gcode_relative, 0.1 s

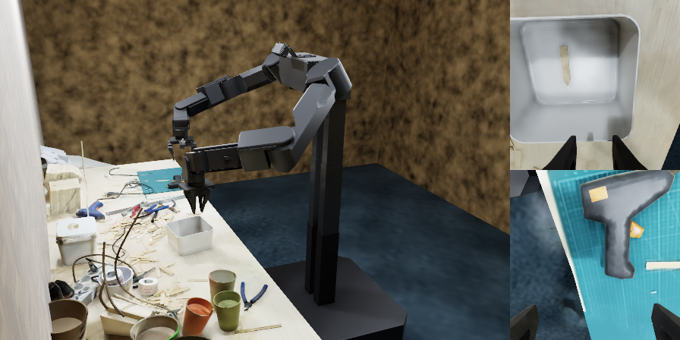R 526 -364 117, 0 0 -100, 99 -17 0, 77. L 594 233 134, 0 0 -100, -99 -17 0, 24. Base. Camera 888 1646 795, -31 -89 -34, -94 33 0

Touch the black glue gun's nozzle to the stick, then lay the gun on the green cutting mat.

M2
